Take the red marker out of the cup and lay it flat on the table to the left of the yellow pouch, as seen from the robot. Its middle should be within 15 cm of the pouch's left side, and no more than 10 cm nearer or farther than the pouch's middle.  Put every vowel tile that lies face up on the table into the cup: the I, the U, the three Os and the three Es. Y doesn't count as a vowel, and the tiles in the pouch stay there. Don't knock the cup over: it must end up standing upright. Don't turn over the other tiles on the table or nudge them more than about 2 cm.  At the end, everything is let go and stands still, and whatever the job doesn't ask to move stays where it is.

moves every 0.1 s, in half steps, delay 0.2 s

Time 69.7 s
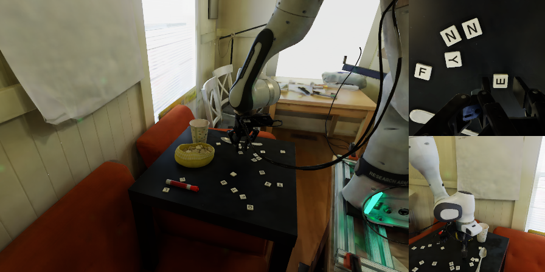C528 R538626455500600500402500479034e580470398

hold
R500508498500502500500
R500518498500504500500
R500518498
R500516500
R500510502
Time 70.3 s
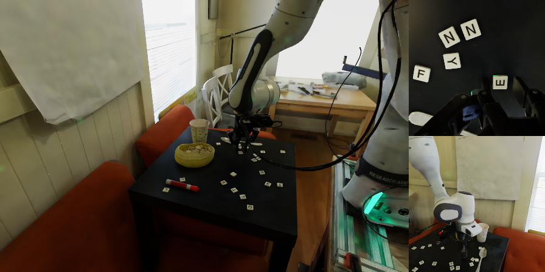C528 R538627455500600500402500480034e579471398

R500504502
hold
hold
hold
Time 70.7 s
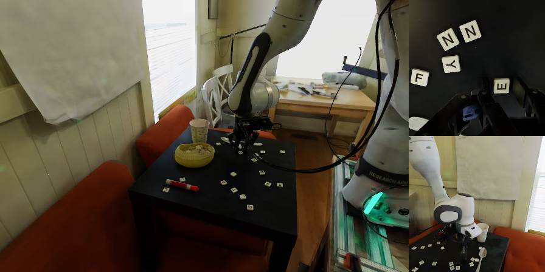C528 R538629455500600500402500481034e578472399

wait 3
R500500500500500500466
R500500500500500500466
R500500500500500500469
R500500500500500500479
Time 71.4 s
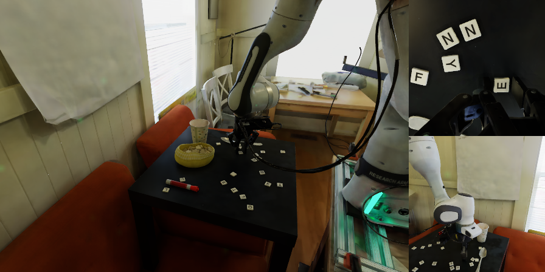C528 R538629455500600500402500481026e578472399

R500500500500500500483
R500500500500500500483
R500500500500500500483
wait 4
R500478500
R498456500
R485434506
R474416508
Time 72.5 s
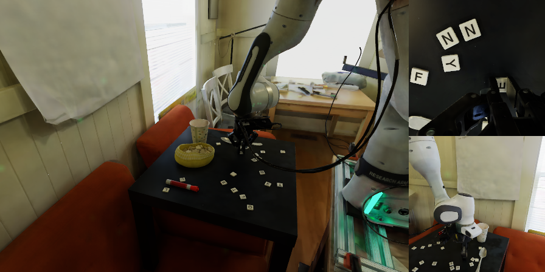C528 R538628455500600500402500481017e578471399

R460412508
R452416509
R450422511497504495490
R450428513497504493490
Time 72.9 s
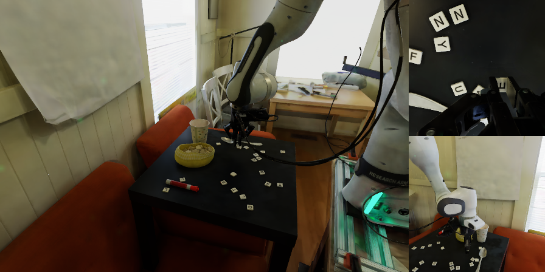C528 R532619458498600501402499479017e581469396

R451430515497504493490
R451432517497504493490
R451434519497504493490
R450434521499504492490
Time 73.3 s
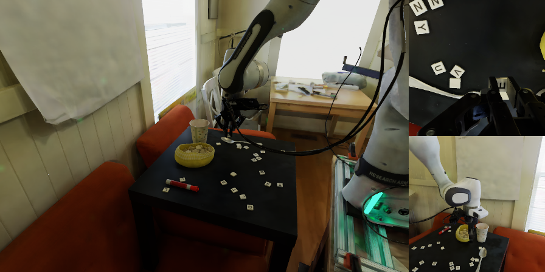C528 R523610461497600501402497479017e583467395

R446440522499504492490
R444448524499504492490
R439462529500504490490
R439476531500504490490
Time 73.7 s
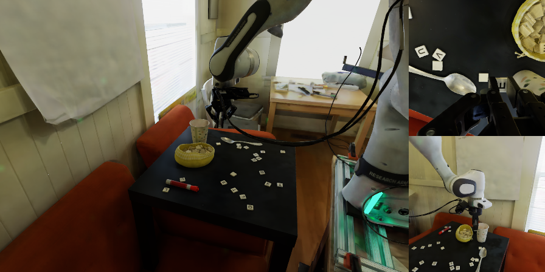C528 R513601465496600500402496479017e582467394

R456490526500504488490
R458500522500504488490
R461506518500506490490
R461504516500506490490
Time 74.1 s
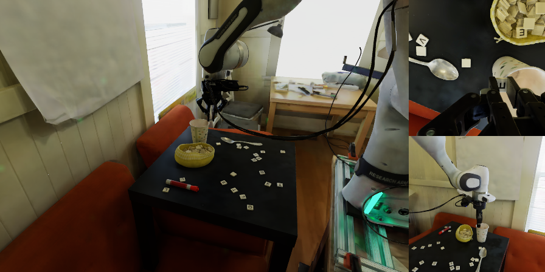C528 R504596469496600500402496479017e579470395

R466504513499506492490
R470504510497504491490
R477502507497504493490
R481502505497506493490
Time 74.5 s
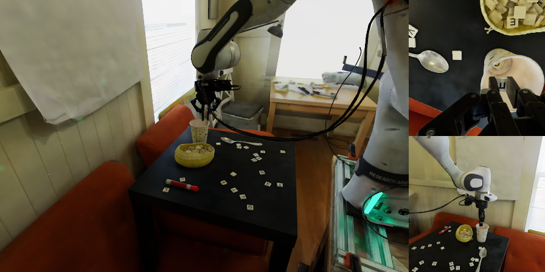C528 R498597472498600501402498479017e574474397

R483502504497506493490
R483502504497506493490
R484502502497506493490
R490502500497506493490
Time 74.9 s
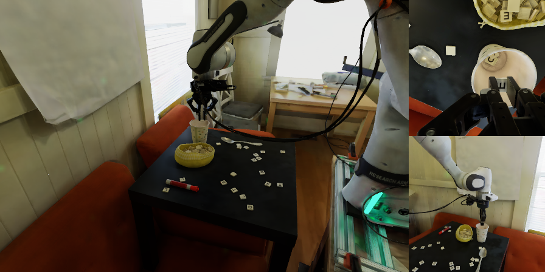C528 R495597473498600502402498478017e572476398

R494500499497506493490
R501500496497506495490
R503498494495506495490
R503498494495506495490
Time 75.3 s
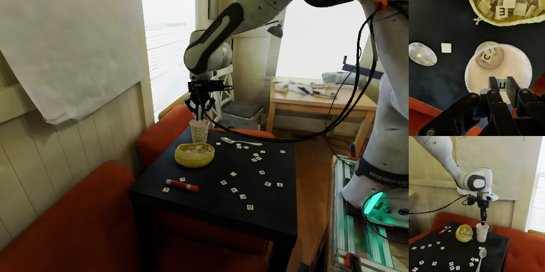C528 R492598474498600502402499478017e570478398

R503496494497506495490
R503498494497504495490
R501500496
hold
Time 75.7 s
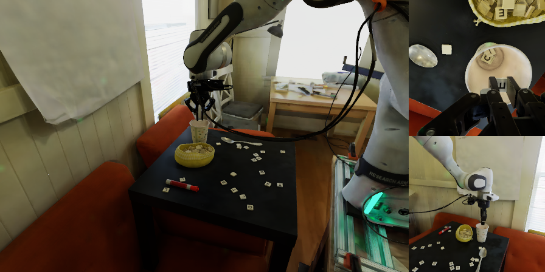C528 R493597474499600500402499480017e570478399

hold
hold
hold
hold
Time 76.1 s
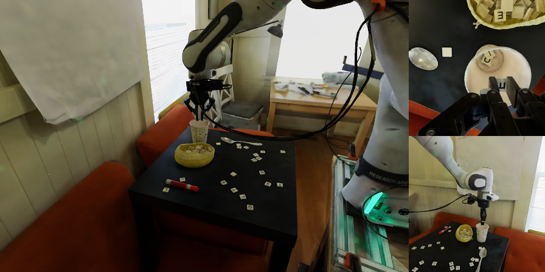C528 R492598473500600499402500481017e569478399

R504498501
R504498501
R504520501
R504542501
R502562500
R500576502
R495566505
R491552507503500505490
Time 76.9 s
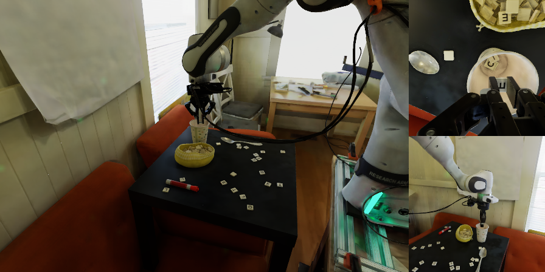C528 R494602473502600498402502481017e568480400

R489530506503500507490
R487512506503500509490
R487502506503500509514
R487500506503500509510
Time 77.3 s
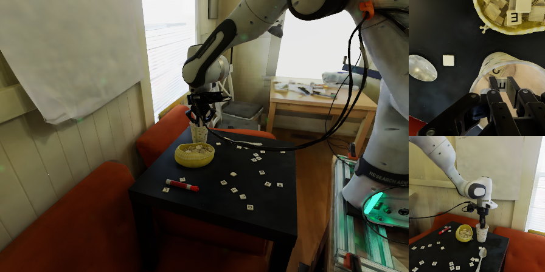C528 R495610473504600499402504481017e565484401

R489500504503500507510
R489500504501500506500
R492480501
R496458499
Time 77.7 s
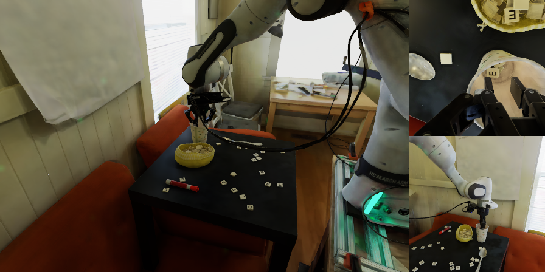C528 R494610473503600500402503481028e565484401

R500432498
R509410497
R538410490498494500500
R565418485499490496500
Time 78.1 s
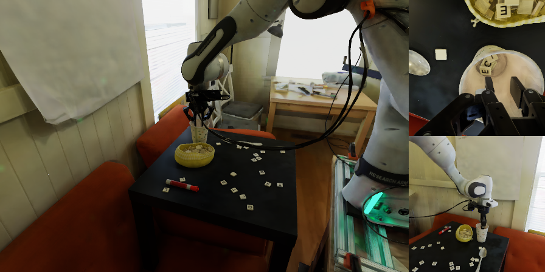C528 R491606474500600501402500482027e566482401

R592448477499486494500
R612478470497482493500
R618502465497480493500
R618516467499478496500
